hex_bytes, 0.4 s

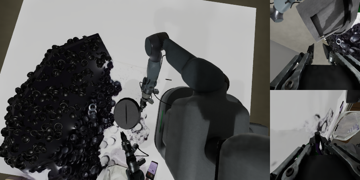R 46 1147 -53, -26 57 -78, 14 -78 -61, 18. L -88 924 -192, -35 8 93, -44 87 -24, 29. Camera 1187, 0 99 12, 100 0 0

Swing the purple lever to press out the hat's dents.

8F998E683899A58AC8FFF800800800800800800B48
